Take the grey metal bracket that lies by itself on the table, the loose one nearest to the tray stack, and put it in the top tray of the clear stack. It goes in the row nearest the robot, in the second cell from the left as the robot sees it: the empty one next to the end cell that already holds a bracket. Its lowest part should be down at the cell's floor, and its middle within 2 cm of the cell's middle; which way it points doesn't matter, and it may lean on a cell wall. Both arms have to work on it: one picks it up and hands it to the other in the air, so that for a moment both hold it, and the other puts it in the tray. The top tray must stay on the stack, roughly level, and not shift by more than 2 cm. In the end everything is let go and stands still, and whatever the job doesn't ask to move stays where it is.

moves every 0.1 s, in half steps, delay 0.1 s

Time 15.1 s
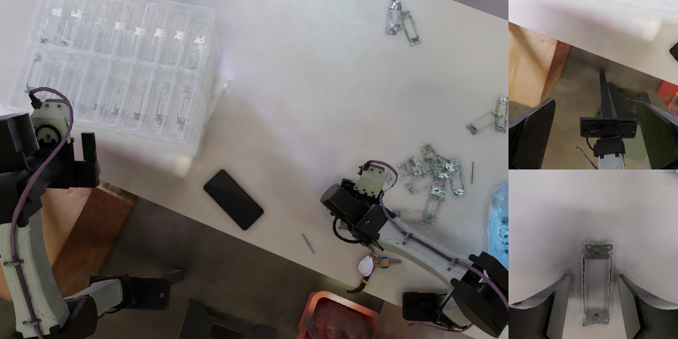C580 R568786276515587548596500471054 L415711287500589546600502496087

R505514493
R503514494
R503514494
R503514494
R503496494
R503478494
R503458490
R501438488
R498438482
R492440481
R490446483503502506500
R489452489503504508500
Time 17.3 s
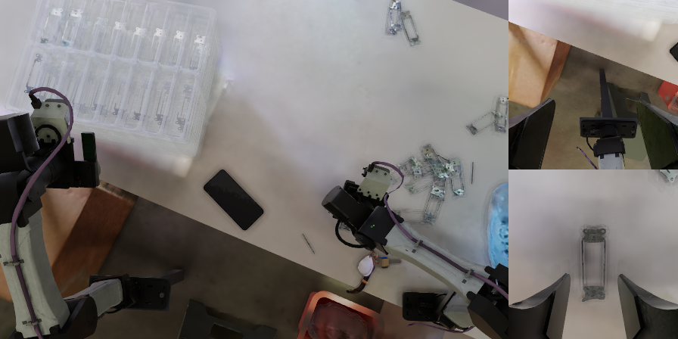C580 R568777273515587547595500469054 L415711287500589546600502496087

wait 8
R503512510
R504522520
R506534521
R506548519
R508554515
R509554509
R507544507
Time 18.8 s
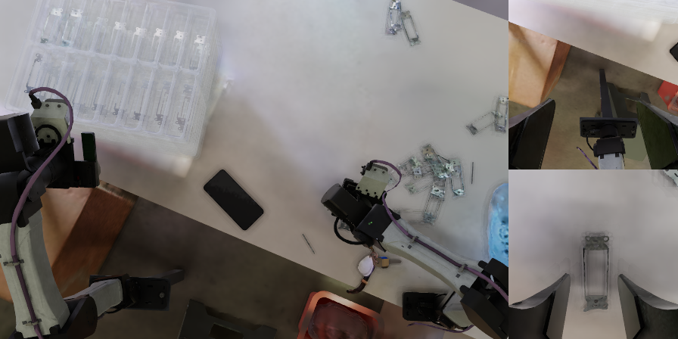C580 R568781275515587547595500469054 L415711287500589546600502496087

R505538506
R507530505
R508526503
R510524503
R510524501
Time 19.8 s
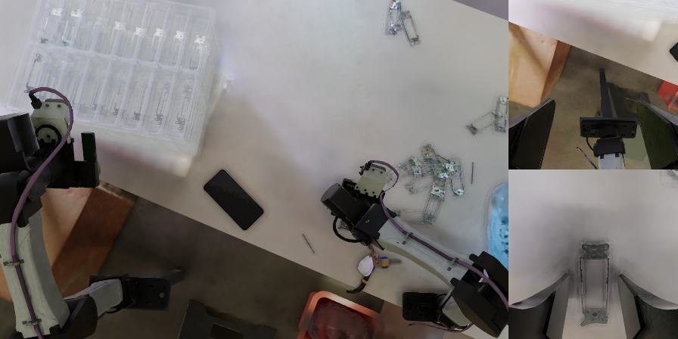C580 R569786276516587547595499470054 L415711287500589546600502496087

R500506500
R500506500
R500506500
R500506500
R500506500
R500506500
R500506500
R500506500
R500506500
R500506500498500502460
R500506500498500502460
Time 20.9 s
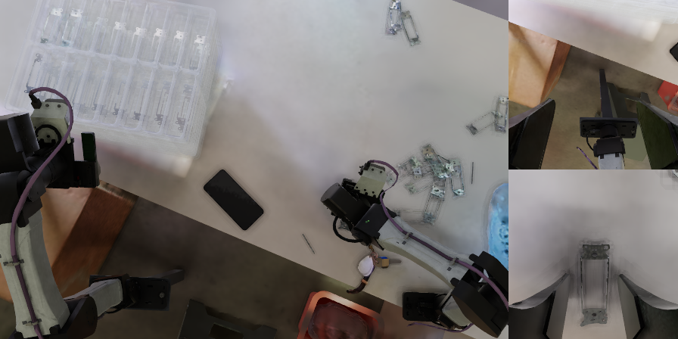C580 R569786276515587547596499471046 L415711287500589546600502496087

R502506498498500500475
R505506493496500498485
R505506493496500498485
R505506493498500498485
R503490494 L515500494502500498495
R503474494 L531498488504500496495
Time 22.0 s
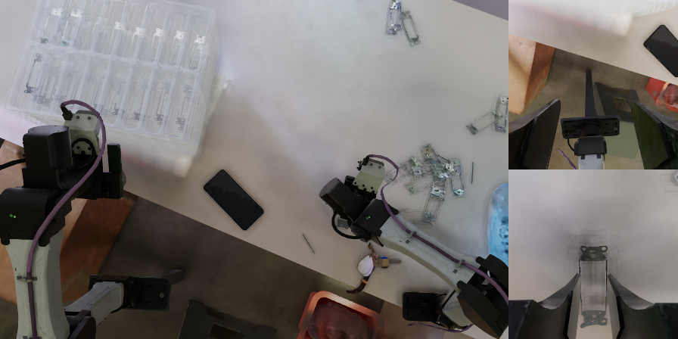C580 R564777278511588547596503471027 L433712281510587548599494490074

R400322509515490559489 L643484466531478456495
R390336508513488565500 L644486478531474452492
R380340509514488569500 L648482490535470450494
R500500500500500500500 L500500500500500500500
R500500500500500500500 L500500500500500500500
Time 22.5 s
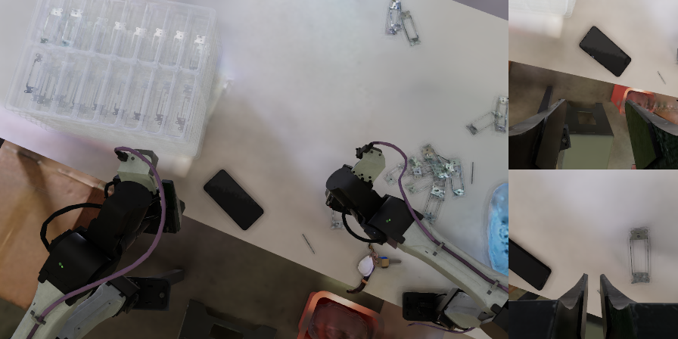C580 R549755282483584551592532477013 L463714269528577557596476485063

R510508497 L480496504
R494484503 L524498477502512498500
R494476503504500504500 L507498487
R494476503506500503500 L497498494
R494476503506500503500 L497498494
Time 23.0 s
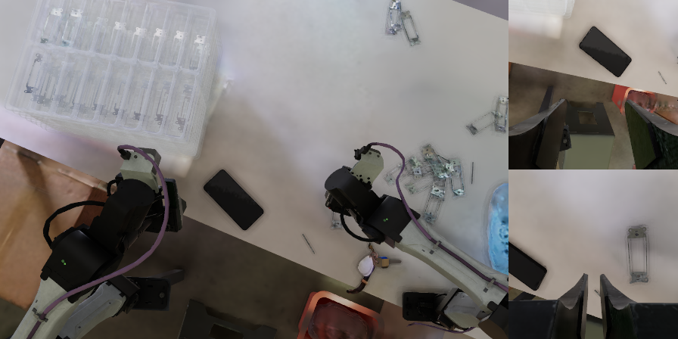C580 R550758281485586549593529477013 L462714270527578557596478485062

R506488501506496497515 L497498494
R518500500505494491515 L497496494
R532522498506490477523 L498494496
R544542495504486465515
R548562495503484457521
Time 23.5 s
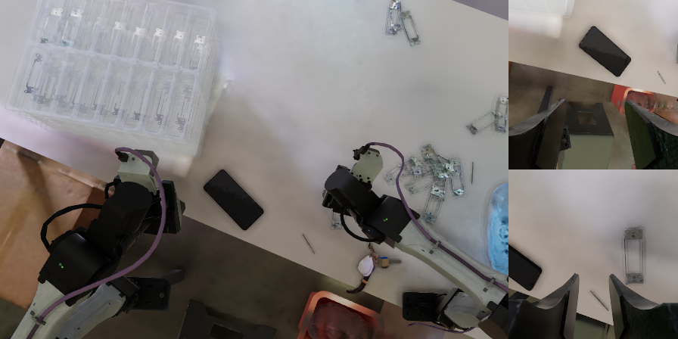C580 R552759280487586550595526480038 L462713270527577557596477486062

R546576497503482451512
R540588496501486458507
R530588495502488468500
R518576500504492481500
R505564508507494491500
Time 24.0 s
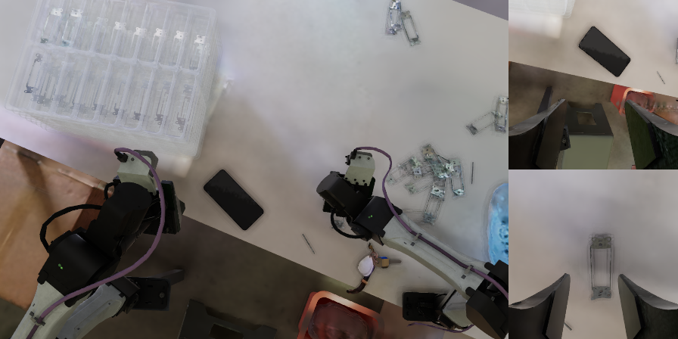C580 R560773279503588547599503488054 L461713270527577557596477486062

R497552512510496497500
R495544513510498499500
R495534511508500499500
R495528509508500499500
R497520506506500499500
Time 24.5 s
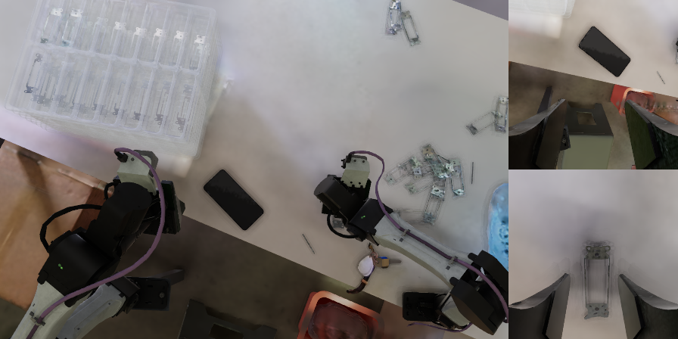C580 R560782279504588548600501490054 L461713270527577557596477486062

R500514504506500499500
R500510504
R502510502
R502510502
R502510502
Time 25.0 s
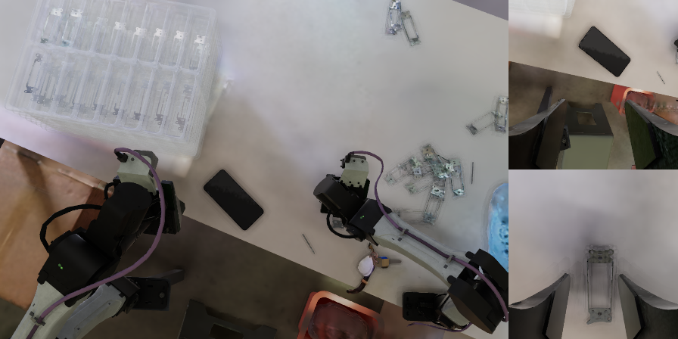C580 R559783280503587549599502490054 L461713270527577557596477486062

R502508502
R500506500
R500502500
hold
hold
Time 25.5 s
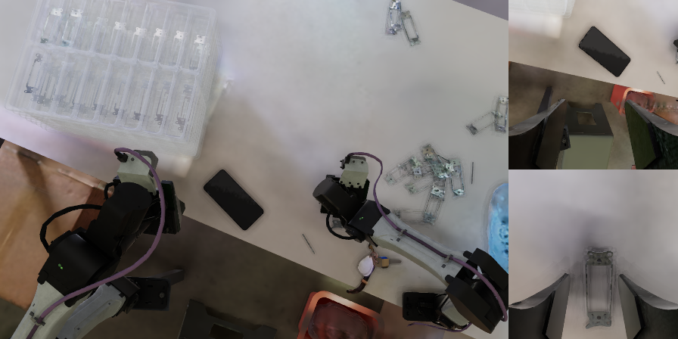C580 R560784280504586550599502490054 L461713270527577557596477486062

hold
R505506493498500496500
R509512487495500494500
R509514487493500495500
R511516487494500497500
R509512491
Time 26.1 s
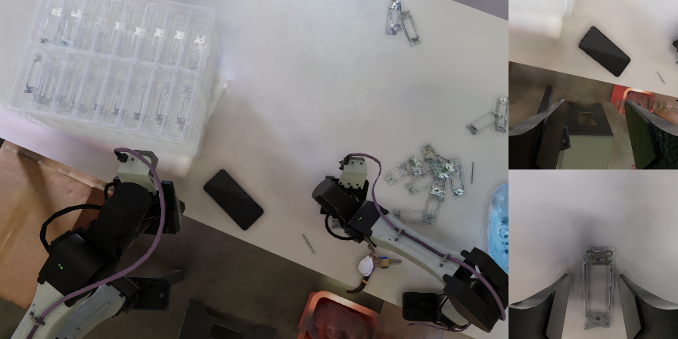C580 R560785279505587550600500490054 L461713270527577557596477486062

R507508491
R505506491
R505506493
R505506493
R507506493
R505506491
R505506491
R507506493
R507506493
R507506493
R505506491
R507506491
R505506493496500498460
R505506491496500498460
R507506491496500498475
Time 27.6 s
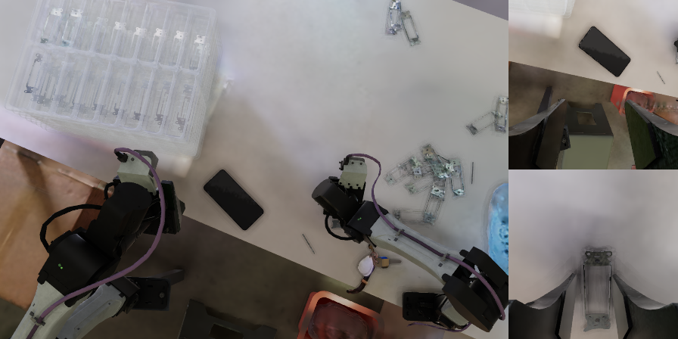C580 R560786279505586550600500490034 L461713270527577557596477486062

R507506491496500498486
R505506491496500498486
R505506491496500498486
R505506491
R505506491
R505506493
R505506493
R505506493
R505506491
R505506491
R503506492
R505506491
R505506493
R505506493
R505506493
R503506492
R503488492 L510500497500500500474
R501470494 L519498494502500498474
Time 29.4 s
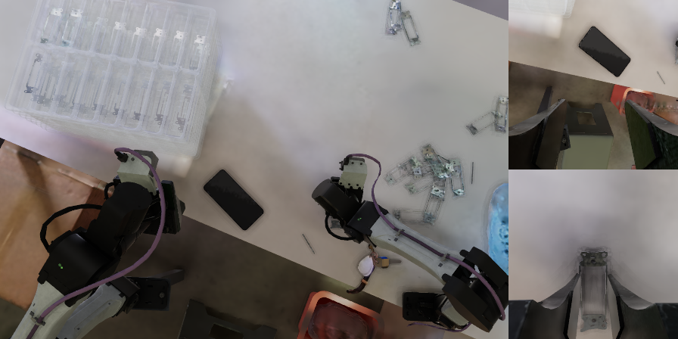C580 R560786279505586550600500491029 L462713270527577557596477486057

R490430497497500506490 L535494492505496493484
R480390498497500512490 L547490491509492489500
R447342510504502534490 L564488495514484482500
R418304523510502555490 L578488499517480476500
R396296526512504573490 L589492506519474470500
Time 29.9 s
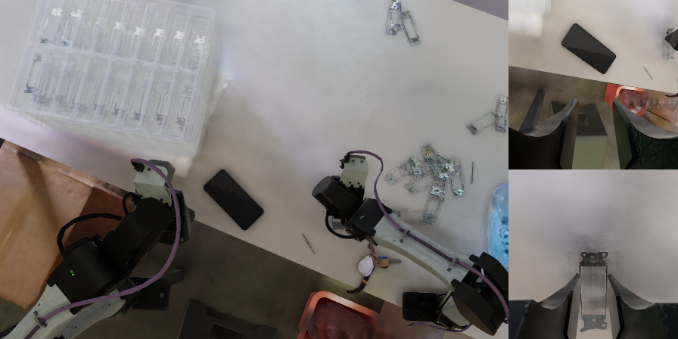C580 R558776279502588548600503491029 L472712265534574558594472481036

R388304523509504580490 L594492514522470465500
R380318521507504584490 L593492524522468465500
R372320524508506588490 L590492530524468463500
R366320529510506589490 L581490537522470465500
R359310536514506593490 L573492538521472468500
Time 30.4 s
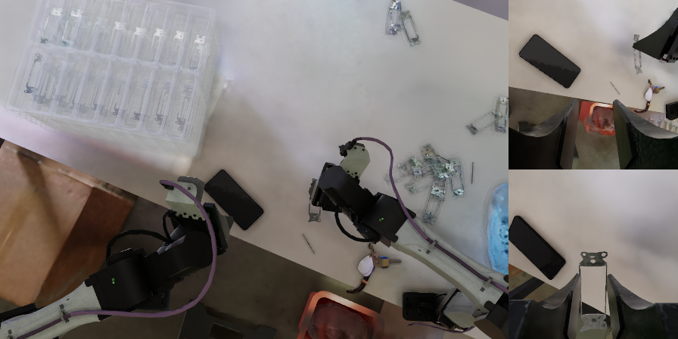C580 R540752282471581550591540489029 L490713263540562567590459485036

R363314537516504585490 L563490537519476472500
R371324535517504577490 L556492536517480476500
R385350529513500563490 L546494531514484480500
R398374521512500553490 L538496530512486483500
R419394517509498543490 L527498523511488487500
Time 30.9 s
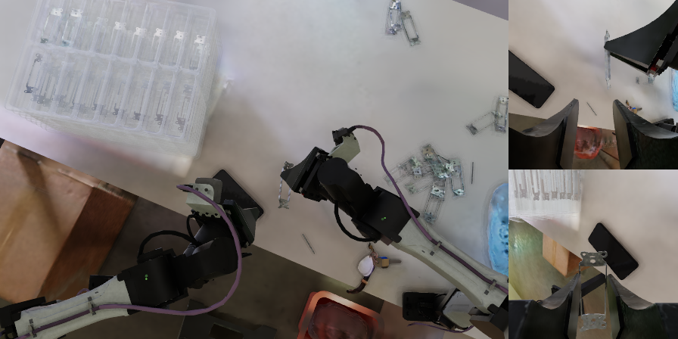C580 R522732288448565556572568488029 L502714267541552575585449488036

R435402513510498537490 L518498520509490491500
R449408510510498533490 L512498515507492493500
R459414509512498531490 L505500511506492495500
R462418506511498527490 L501502508504492498500
R464420506511498527490 L499506508504492500500
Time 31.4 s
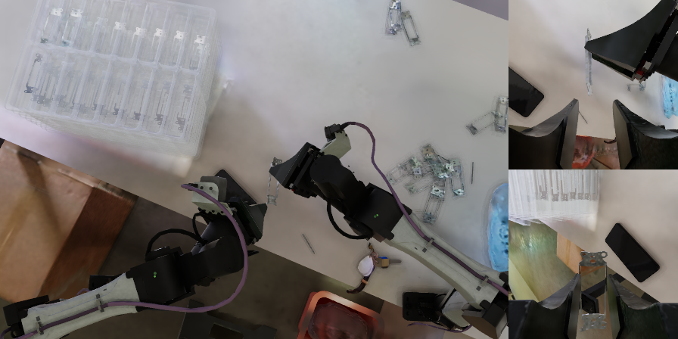C580 R516729289444561556567573487029 L505713269542548577583445489036

R466422506511498525490 L499506508502494500500
R466424506511498525490 L499506506502494500500
R471432507511496523490 L499506506
R480452504508498517490 L498504504
R490474503503498510490
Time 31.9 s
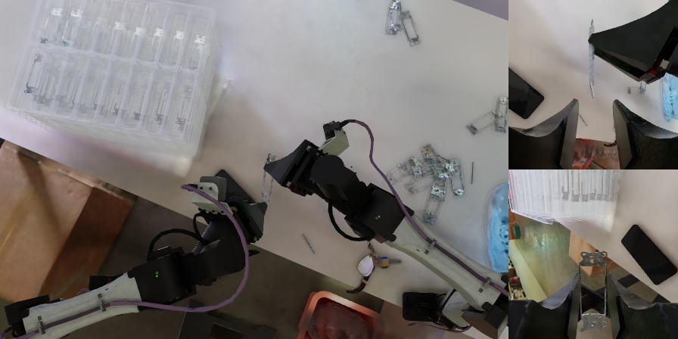C580 R513722290439554558561579490029 L505714270541547578583445490036

R496488500
R500492500
hold
hold
hold
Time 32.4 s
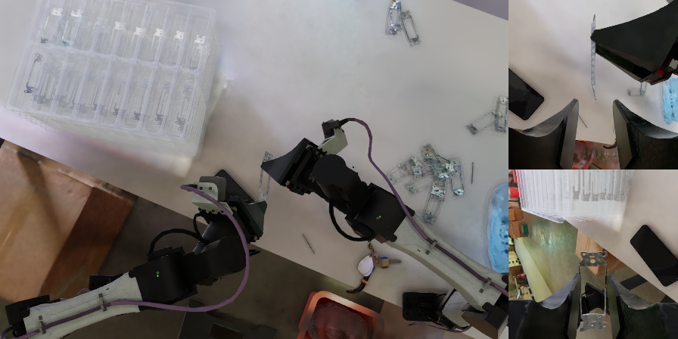C580 R511719290437552558558581491029 L505714270540547579583445490036

L503506510
L504512522
L510518531
L512520537
L514516533500504500495
L515512528
L514506521502506500494
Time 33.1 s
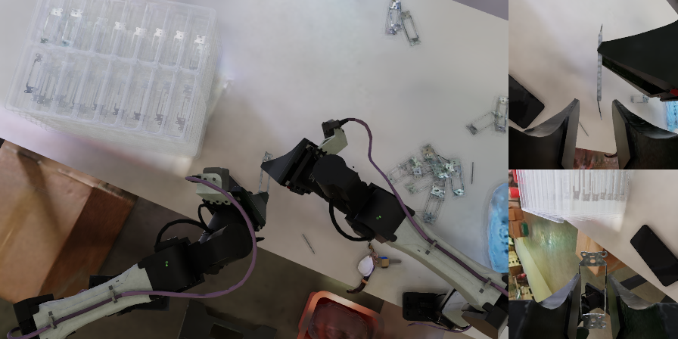C580 R511719290437552558558581491029 L506718276538547580583445493033

L514504515502506500495
L509502509500506500494
L507500505500506500494
L502500504500506500494
L502500504500506500494
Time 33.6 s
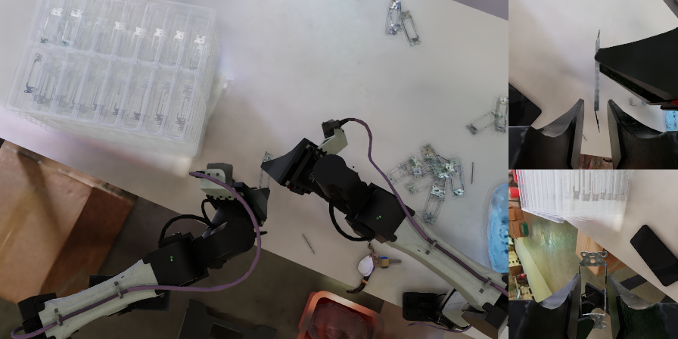C580 R511719290437552558558581491029 L508718278539546580583444492024

L502502504498506502494
L500500504498506502494
L500498502500504500494
L502498500500504500494
L502496498500502500495
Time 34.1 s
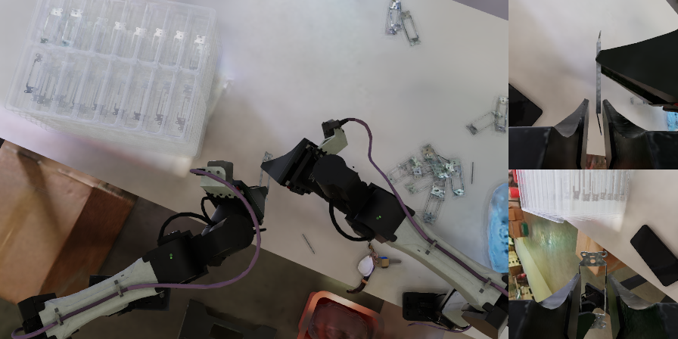C580 R511719290437552558558581491029 L508719278540547579583445491013

L502498500500500500495
L500498500500500500495
L498498500500500500495
L496500500500498502496
hold
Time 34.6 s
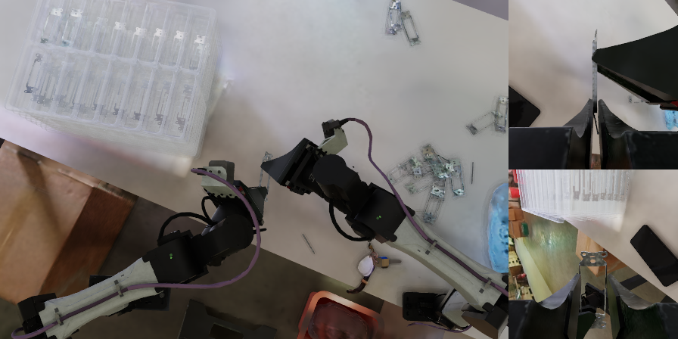C580 R511719290437551558558581491029 L509718278541546579582444490005

hold
L498500498500500502507
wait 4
R500502498500500498526
R500502498500500498526
R500500500500500500521
L500494502
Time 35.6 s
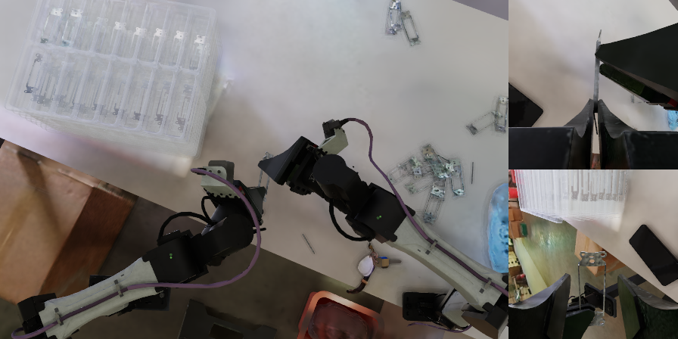C580 R512720290437552558559581491053 L508719278540547578583445490004

L500494502
L502494502
L502494502
R511490491 L502494502
R524480481 L500496502
R556468464 L486498504
R587460450 L472500503
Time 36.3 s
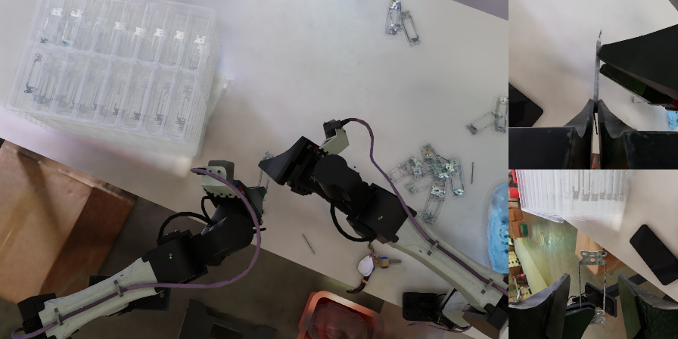C580 R513718289437551558558581491054 L508719278540547579583445490004

R607468450 L443498510
R610480458 L417496515500500502500
R600506477497500492500 L386488525499504508500
R585528483495498489500 L374486528498510516500
R559538487493496489500 L363494535495514525500
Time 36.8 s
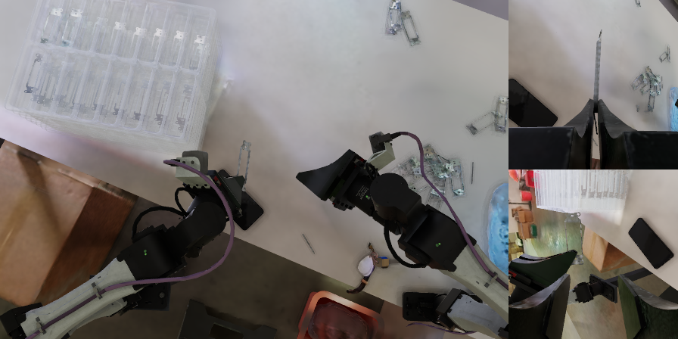C580 R531707282436547560554584493054 L494715285536545582584446493004

R545540487493496491500 L361502536493518531500
R527534489495496492500 L365502537492524535500
R517528490497496492500 L371492537494528535500
R511522491497496494500 L375488536496532535500
R511522493497496494500 L381498537496534537500
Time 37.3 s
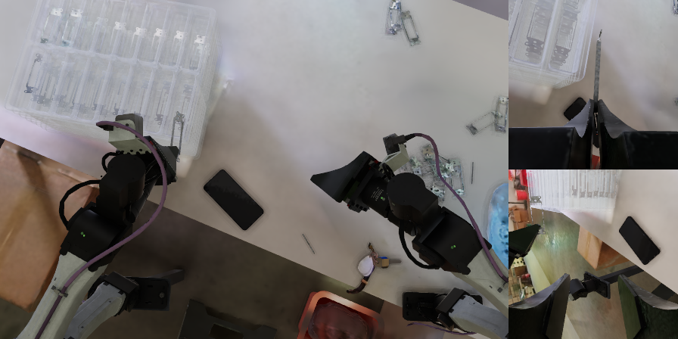C580 R537708281436549559556582492054 L460712299523553582593463499004

R509522495497498494500 L384514543492534537500
R511522495497498494500 L384522545492534537500
R509520495 L383520547494532535500
R508514497 L383516549496532535500
R504506498 L383516551497530530500
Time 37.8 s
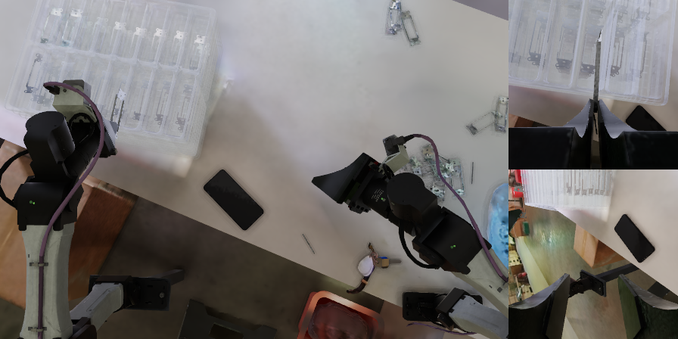C580 R538711280437551558558581492054 L429713311513561578599485495004

R500502500 L381516554499530528500
L387520551499528524500
L393520550498526522500
L412516544500524514500
L424516539501522508500
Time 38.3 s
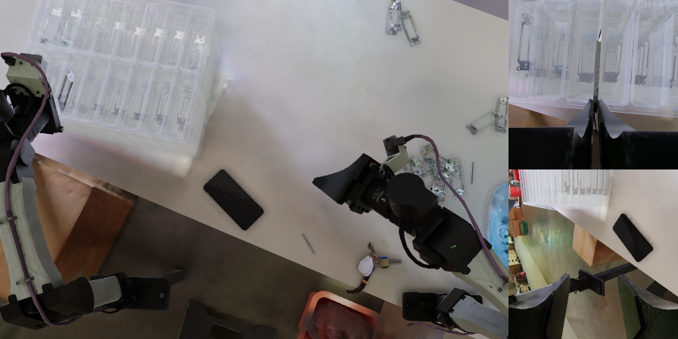C580 R538711280437552558558581492054 L400716323506564576599504489004

L443514531500518502500
L457514525500516498500
L476512517499516494500
L489512511499514492500
L502512504499512492500
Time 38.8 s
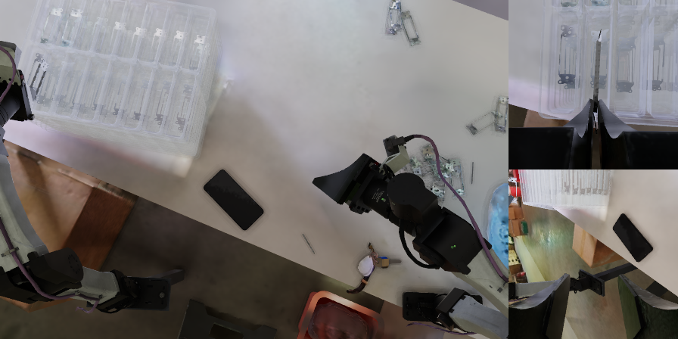C580 R538711280437552558558581492054 L385717329505564576598510485004

L510510503499510490500
L514510500499510490500
L514510500499510490500
L514510500499508490500
L512510501499508490500
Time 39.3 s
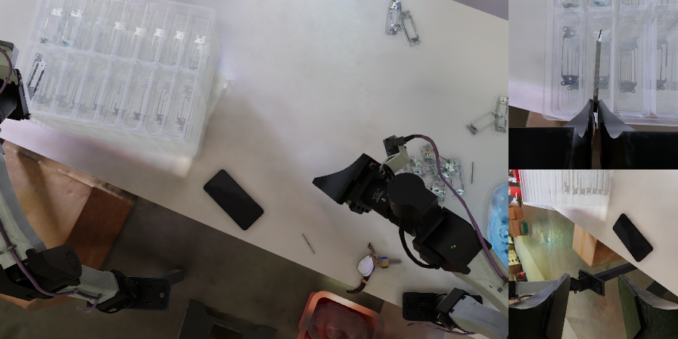C580 R538711280437552558558581492054 L385717330507564576598510483004

L510510501499506492500
L508508501499504494500
L506504499
hold
hold
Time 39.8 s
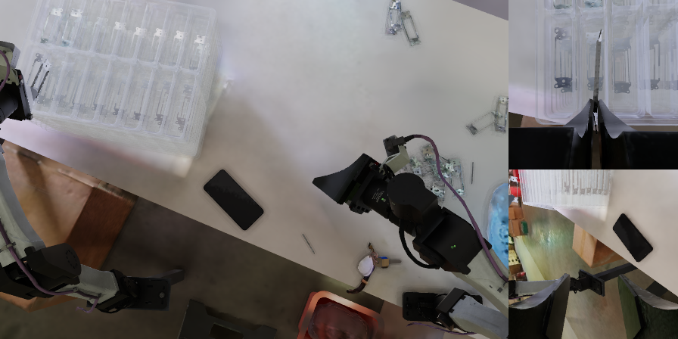C580 R538711280437552558558581492054 L386718330511564576598507480004

hold
hold
hold
hold
hold
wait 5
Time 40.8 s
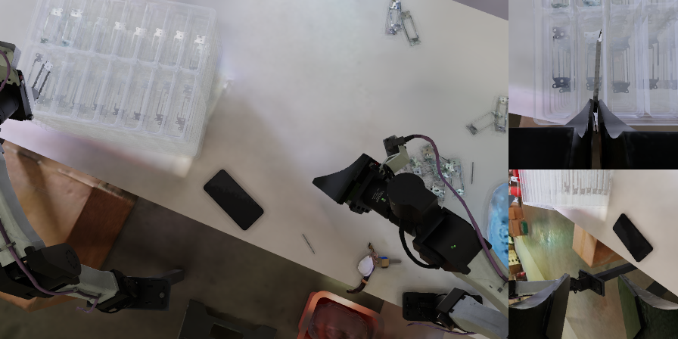C580 R538711280437552558558581492054 L386718330512564576598506480004

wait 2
L498502514
L497508527500494502500
L494522539498490502500
L493534547498488502500
L493540547500490502500
L495540541502492502500
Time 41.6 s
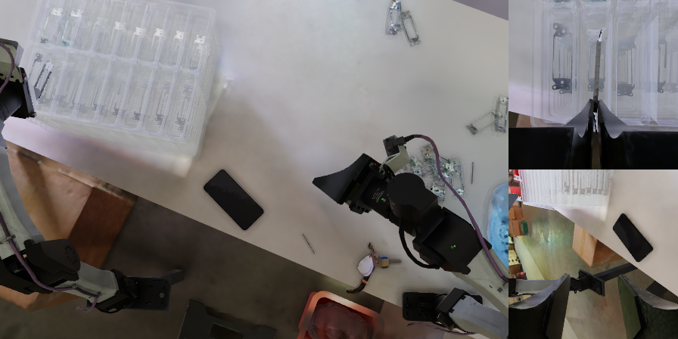C580 R538711280437552558558581492054 L385723332509567574598505483004

L493540531504494502500
L493538529504496504500
L495530527506496503500
L495520527509498505500
L497510525508498503500
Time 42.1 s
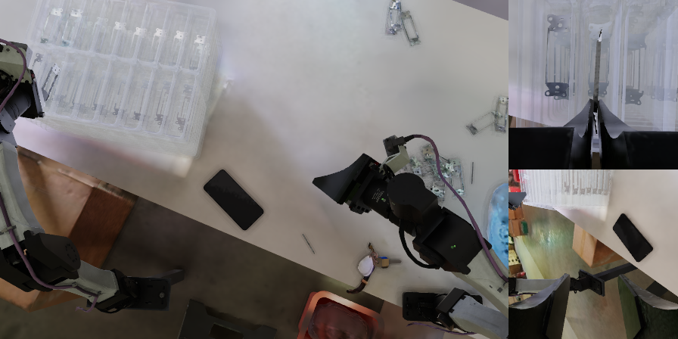C580 R538711280437552558558581492054 L385732334508568573599504485004

L498504520506498503500
L502500516504498504500
L502500516
L502498514
L502498514
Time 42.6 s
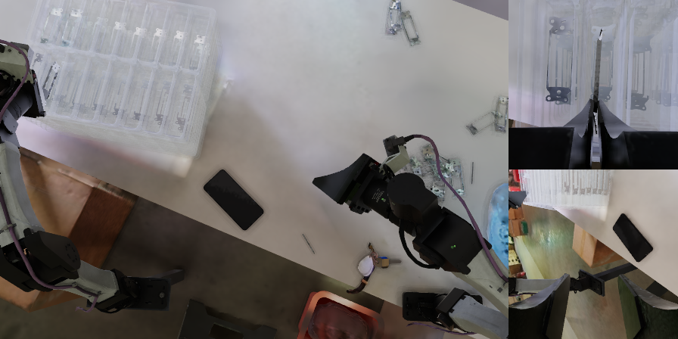C580 R538711280437552558558581492054 L384733335507567574599505485004

L504498514
L504498514
L503498512
L501500508
L498502504
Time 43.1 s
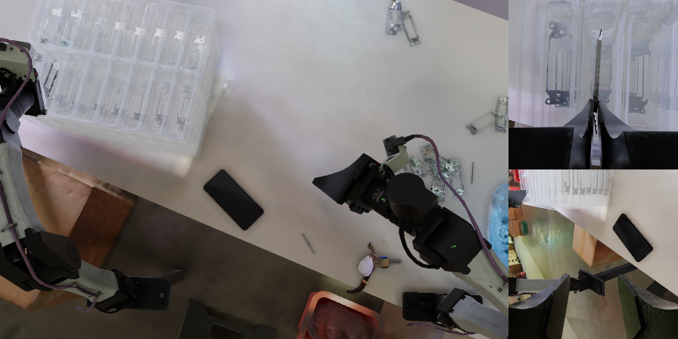C580 R538711280437552558558581492054 L385733336506566575599507486004

L498502502
hold
hold
hold
L500502500500500498514
L500502500500500498511
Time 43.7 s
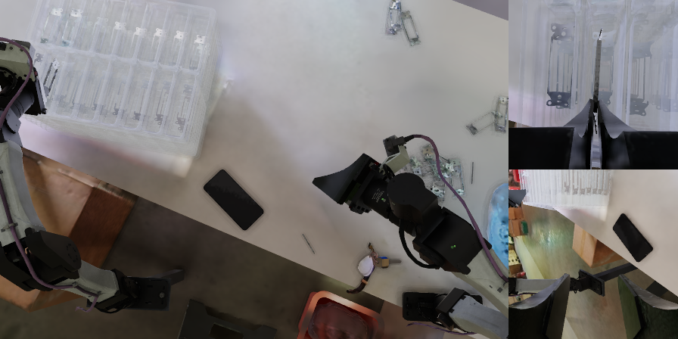C580 R538711280437552558558581492054 L384733337506566575599507486006

L500502500500500500507
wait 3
L499494492
L498488484
L499474470
L499460456
L499442440
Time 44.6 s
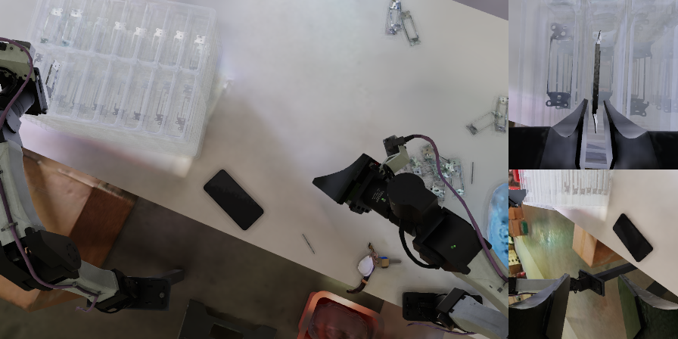C580 R538711280437552558558581492054 L384733337506566575599507486016

L500424424
L504410425504504502500
L511406432506506501500
L514416448506508501524
L513430458506508501524
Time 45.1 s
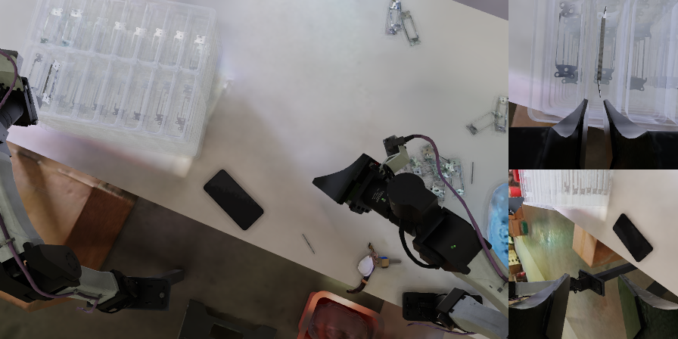C580 R538711280437552558558581492054 L382727328505568573599505489020

L514444466506506501515
L513450470506506501500
L511448475508506503500
L511446477508506503500
L509446477508504503500
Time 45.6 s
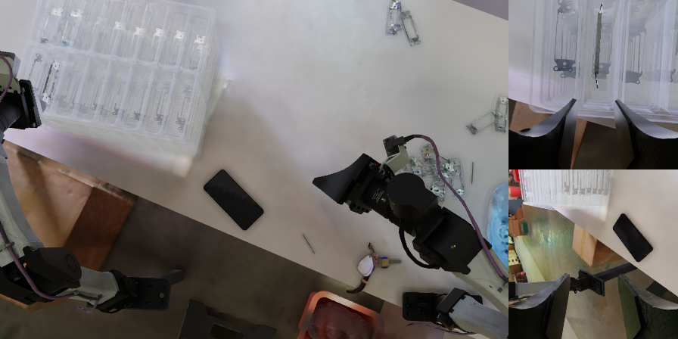C580 R538711280437552558558581492054 L383726326506569572599504487039

L509446477508504503500
L508450481509504505500
L507466489506504503500
L504490496
L500510500
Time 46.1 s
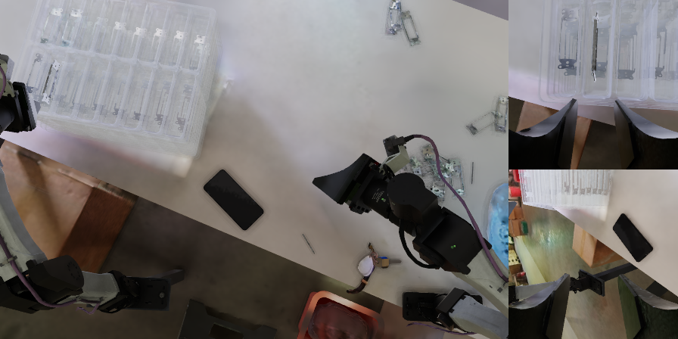C580 R538711280437552558558581492054 L384718323506565576599507486039

L498516502
L496514504
L496512504
L496512504
L496512504
L496512504
L496512504
L496510504
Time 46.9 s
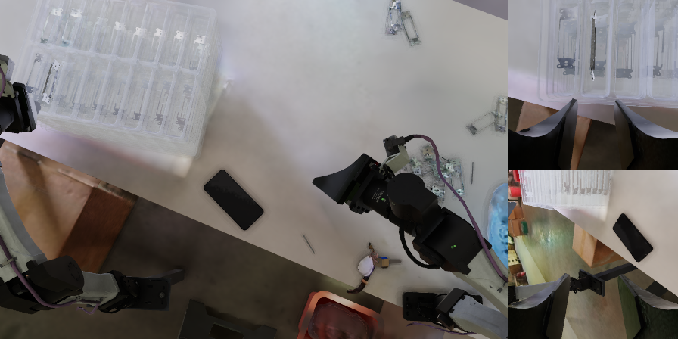C580 R538711280437552558558581492054 L384718323507565575599507485039

L498506502
hold
hold
hold
hold
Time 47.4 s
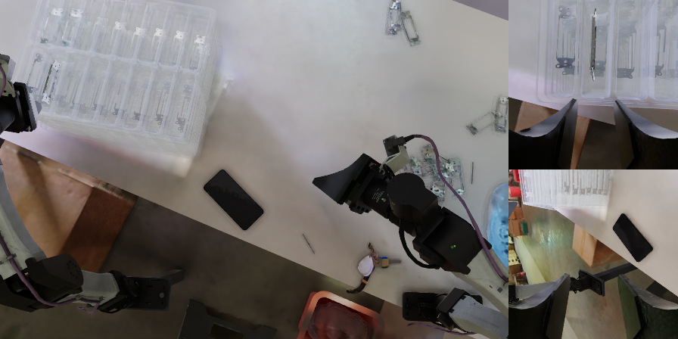C580 R538711280437552558558581492054 L384719323507566575599506485039

hold
hold
hold
hold
hold
